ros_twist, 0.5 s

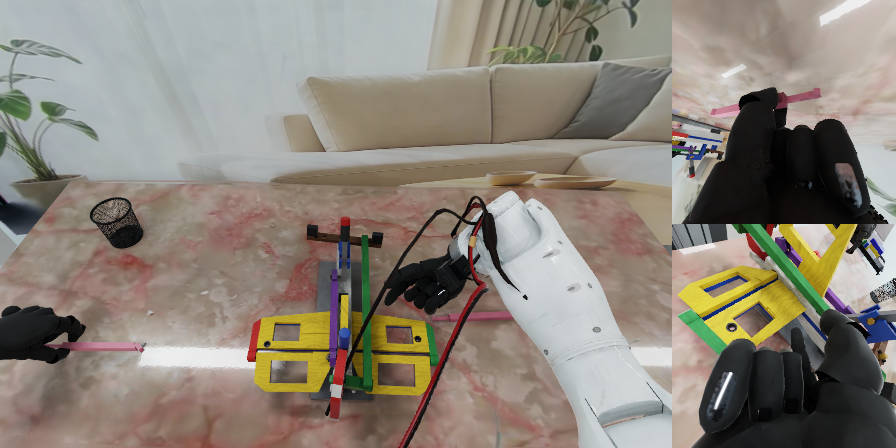R 456 -116 121, -1 99 -10, 5 10 99, 31, tips -3 -135 191, 8 -168 187, -26 -133 97, -14 -131 88, 7 -125 77. L 394 473 35, 0 -37 -93, 100 0 0, 11, tips -34 140 188, -30 144 180, -41 124 94, -31 126 85, -12 122 85. Camera 96 -12 689, 68 -1 -73, 0 -100 1

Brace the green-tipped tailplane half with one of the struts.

right_twist: {linear: {x: 0.000, y: 0.000, z: 0.000}, angular: {x: 0.00, y: 0.00, z: 0.00}}
right_gripper: {position: 0.034}
right_thumb: {thumb_x: 0.000, thumb_y: 0.000, thumb_z: 0.000}
right_index: {index_x: 0.000, index_y: 0.000, index_z: 0.000}
right_middle: {middle_x: 0.000, middle_y: 0.000, middle_z: 0.000}
right_ring: {ring_x: 0.000, ring_y: 0.000, ring_z: 0.000}
right_little: {little_x: 0.000, little_y: 0.000, little_z: 0.000}
left_twist: {linear: {x: 0.001, y: 0.000, z: -0.003}, angular: {x: 0.00, y: 0.00, z: -0.01}}
left_gripper: {position: 0.000}
left_thumb: {thumb_x: 0.000, thumb_y: 0.000, thumb_z: 0.000}
left_index: {index_x: 0.000, index_y: 0.000, index_z: 0.000}
left_middle: {middle_x: 0.000, middle_y: 0.000, middle_z: 0.000}
left_ring: {ring_x: 0.000, ring_y: 0.000, ring_z: 0.000}
left_little: {little_x: 0.000, little_y: 0.000, little_z: 0.000}
